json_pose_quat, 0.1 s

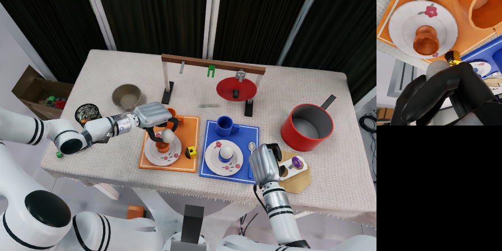R 299 -227 137, 37 -45 -81, 79 62 1, 56, tips -26 92 124, -40 138 137, -37 79 86, -44 88 62, -63 86 55. L 338 122 117, -30 -45 -84, 75 -66 9, 41, tips 6 91 119, 25 125 143, 24 83 82, 40 84 70, 57 81 61. Camera 5 1 834, 47 7 -88, 15 -99 0
{"right": {"position": [0.299, -0.227, 0.137], "rotation": [0.279, 0.418, 0.855, -0.128], "gripper": 0.056, "thumb": [-0.026, 0.092, 0.124], "index": [-0.040, 0.138, 0.137], "middle": [-0.037, 0.079, 0.086], "ring": [-0.044, 0.088, 0.062], "little": [-0.063, 0.086, 0.055]}, "left": {"position": [0.338, 0.122, 0.117], "rotation": [0.155, 0.880, 0.383, -0.235], "gripper": 0.041, "thumb": [0.006, 0.091, 0.119], "index": [0.025, 0.125, 0.143], "middle": [0.024, 0.083, 0.082], "ring": [0.040, 0.084, 0.070], "little": [0.057, 0.081, 0.061]}}

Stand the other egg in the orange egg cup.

{"right": {"position": [0.300, -0.231, 0.127], "rotation": [0.257, 0.440, 0.852, -0.125], "thumb": [-0.026, 0.093, 0.123], "index": [-0.040, 0.137, 0.137]}, "left": {"position": [0.335, 0.131, 0.106], "rotation": [0.132, 0.883, 0.385, -0.236], "gripper": 0.000, "thumb": [0.006, 0.091, 0.120]}}
